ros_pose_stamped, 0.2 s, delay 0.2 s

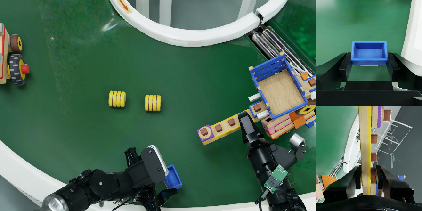R 428 -92 150, 88 47 -7, -10 34 94, 26. L 275 53 68, 40 -59 -70, -82 -57 1, 52. Camera 10 22 1019, 42 9 -90, 20 -98 0
right_pose: {position: {x: 0.4278, y: -0.0923, z: 0.1495}, orientation: {x: 0.260, y: 0.684, z: 0.514, w: 0.448}}
right_gripper: {position: 0.0264}
left_pose: {position: {x: 0.2751, y: 0.0528, z: 0.0676}, orientation: {x: 0.818, y: -0.428, z: 0.340, w: 0.182}}
left_gripper: {position: 0.0517}

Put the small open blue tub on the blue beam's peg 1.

right_pose: {position: {x: 0.4261, y: -0.0922, z: 0.1479}, orientation: {x: 0.261, y: 0.685, z: 0.515, w: 0.445}}
right_gripper: {position: 0.0000}
left_pose: {position: {x: 0.2772, y: 0.0546, z: 0.0692}, orientation: {x: 0.819, y: -0.423, z: 0.344, w: 0.180}}
left_gripper: {position: 0.0108}
